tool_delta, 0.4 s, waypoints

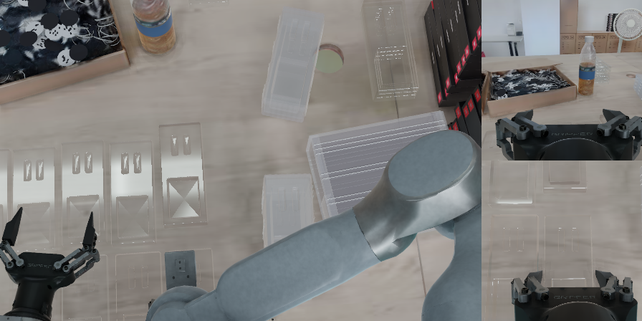R -77 1258 191, -2 97 24, 100 0 7, 78. L -266 1105 304, 8 30 95, 100 -2 -7, 102. Camera 1276, 0 95 32, 100 0 0

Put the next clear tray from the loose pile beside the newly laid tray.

R506499477500500500501
